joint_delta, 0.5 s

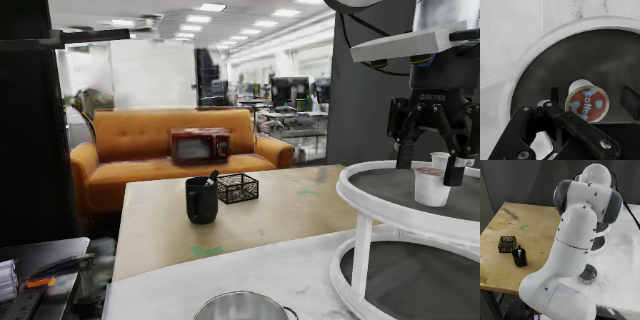R joints -18 33 13 -91 -7 121 -3, 678 -86 215, -3 1 -100, 3 100 1, 76. Camera 320 -398 331, 28 93 -23, 96 -28 0

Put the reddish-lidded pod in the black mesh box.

R502508496500493526503456
